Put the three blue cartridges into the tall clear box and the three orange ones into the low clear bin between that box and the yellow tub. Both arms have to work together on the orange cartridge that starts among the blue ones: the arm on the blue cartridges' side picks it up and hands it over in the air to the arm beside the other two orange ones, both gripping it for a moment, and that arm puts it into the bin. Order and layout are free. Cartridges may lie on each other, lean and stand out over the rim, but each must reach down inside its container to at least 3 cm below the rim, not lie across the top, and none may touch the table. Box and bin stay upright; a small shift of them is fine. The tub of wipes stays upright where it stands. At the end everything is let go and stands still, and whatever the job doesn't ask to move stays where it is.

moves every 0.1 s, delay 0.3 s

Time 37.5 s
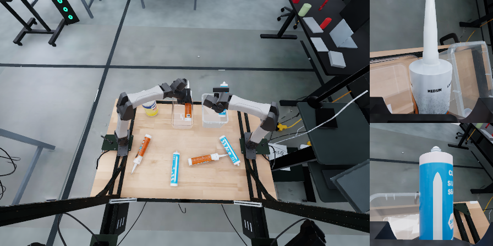C566 R568716382532552579594472480043 L509721387554578531584448485043

R488575503500501504490 L505557505
R485560504500502506490 L509546507
R483555504499502508490 L510543507
R487537504500502507490 L506542505
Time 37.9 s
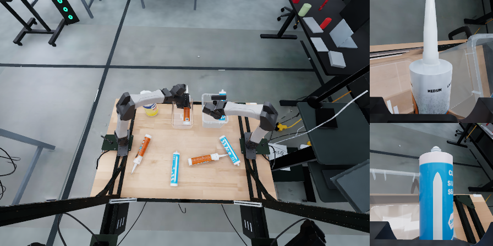C566 R571738381535552578592467481043 L507735386553579530584449485043

R490526504501502506490 L503542503
R495522502500502503516 L497546500497499504515
R499521499498502501516 L492551497495499507515
R500517498497502500513 L493545497495499507512
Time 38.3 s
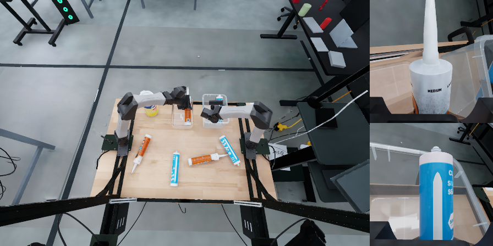C566 R568748382532554578594472480044 L509740387556576532583446484044

R501515498497502499500 L494541498495499506500
R497497494497501500500 L486526492496501507500
R491479490498500502500 L480509488497502507500
R488456482495495506500 L469495477502515512500
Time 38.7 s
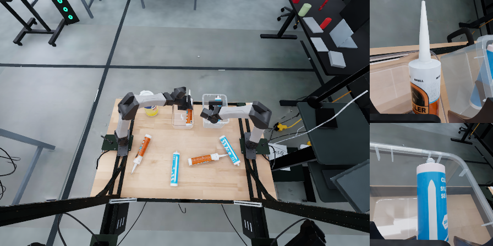C566 R567749382531553579594474480058 L510740387557575533582445483059

R486438476492491509500 L458482466507529518500
R495435462486486513500 L445488453511543525500
R501443449481481513500 L435500446514551531500
R513474430475476509500 L428518438514557535500
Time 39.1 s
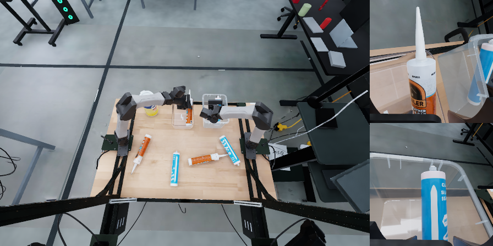C566 R562733379522554581597483485058 L505729384559574531580449468058

R520498418471473505500 L423529434514560537500
R527528410467474498508 L421533435514562536500
R532546406464475493508 L418535438515563536500
R533558407465479489506 L419535442515563535504
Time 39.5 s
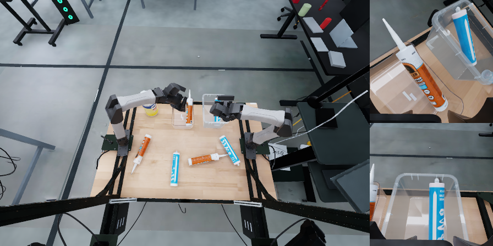C566 R563717360492566575600502509059 L492719370557580519559477423058

R534561409467482489500 L422533445516564533500
R531560418472487491500 L423533448515564532508
R528557426475492493500 L424533451515564531505
R520547443481497495500 L425534455515564530506
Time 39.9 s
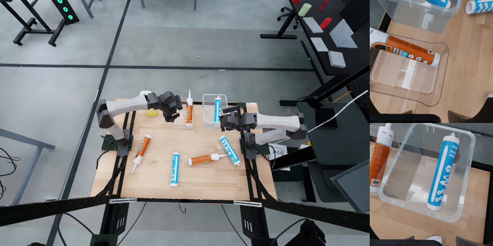C566 R571729337481582554595501533066 L478720353548587507513501401061

R511538456485501497500 L426534458515565530500
R502522472489504500500 L427536461515565529500
R499513482492505500500 L429536464515564529500
R499507489493505499500 L432538466514564528500
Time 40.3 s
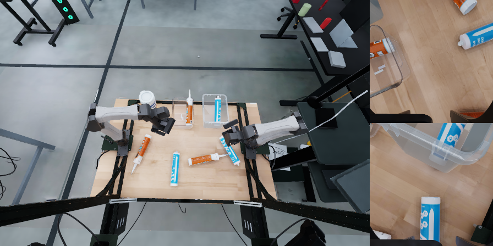C566 R580744319482590539590499544066 L461723335534594496449514415068

R501507490494504498500 L435539468514563527500
R503507491494503497500 L442540474513559525500
R503507492495503497500 L447541479512555523500
R504506493496502496500 L458537489511542520500
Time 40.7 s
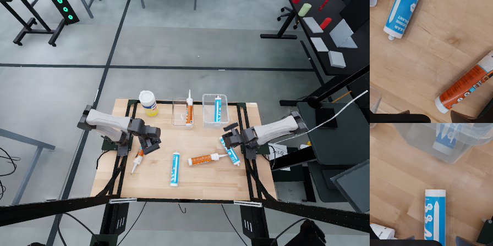C566 R579746316479591536591504542066 L443731316512599492403510476068

R503505496497501497500 L466534496510532517500
R502503498 L476525504509519513500
L482520508508511511500
L486516510507505509500
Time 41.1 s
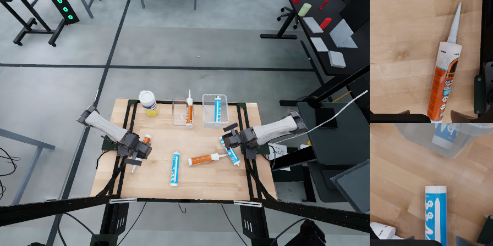C566 R580747314482593533592503540066 L433738308499600495402500519068

L486515511507503509500
L486515511508503509500
L485515511508502509500
L487513510507502509500
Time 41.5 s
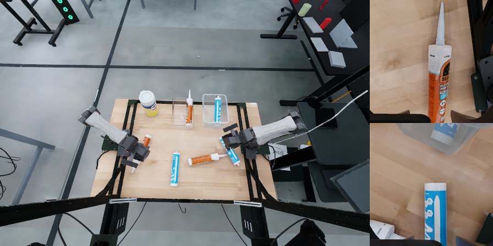C566 R580748314483593532592503540066 L432739307498600496403499524068

L491508507505501506500
L495502504503500503500
L497500502
L498500501
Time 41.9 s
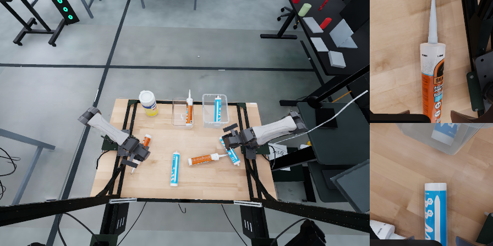C566 R580748314483593532592503540066 L429743309491600501404491526068

hold
hold
R500512503501500499500 L498513501501500501500
R500526505500501497500 L497526502501500502500
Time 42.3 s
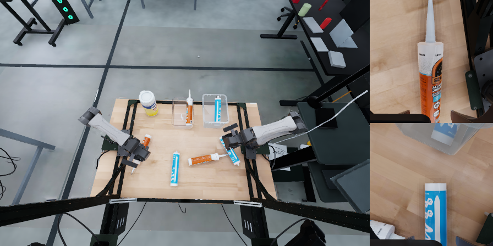C566 R580748314483593532592503540066 L429743310491600502404490526068

R499535507501500498500 L497536502
R496537506 L502537498
R490527503500498504500 L509529494496499495500
R486519502500498505500 L509523493495499495500
R488513501500499505500 L506517494496499496500
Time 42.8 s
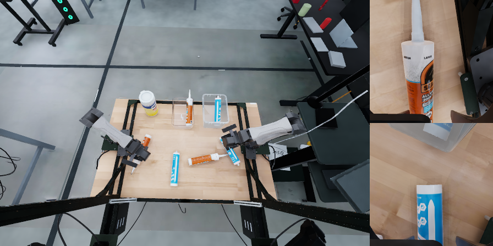C566 R582759316488593534592498539066 L426753312487599506405485526068

R489511501500499504500 L506514493496499496500
R492507500500499503500 L507509493496499497500
R494504500 L506505493496499497500
R496501500 L506502493496499498500
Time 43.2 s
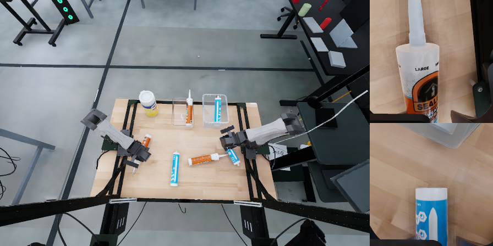C566 R580763317485593533592501540066 L426759312488599506404487526068

R498501500 L505502494497499498500
L504501495497499498500
L504501495497499498500
L503501496
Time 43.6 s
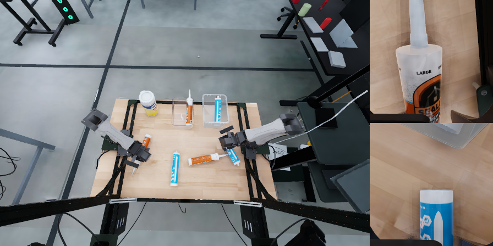C566 R579764317483593533592503540066 L426759312489599506404487526068

L502500496
L501500498
hold
hold
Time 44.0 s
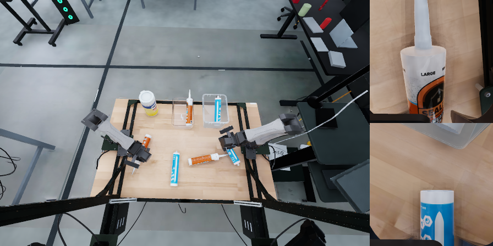C566 R579764317483593533592502540066 L427760311490599504404489526068

hold
hold
R499499499500500500467 L500499500500500500464
R498499498499501500467 L500499500500500500464
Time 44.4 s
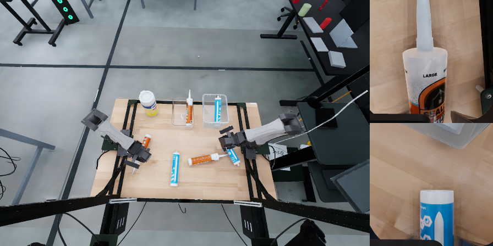C566 R579764317483593533592502540066 L427760311490599503404489526068

R498499498499501500479 L500499500500500500477
R498499498499501500491 L500499500500500500490
R498499498499500500491 L500499500500500500491
R498499498499501500491 L500499500500500500490
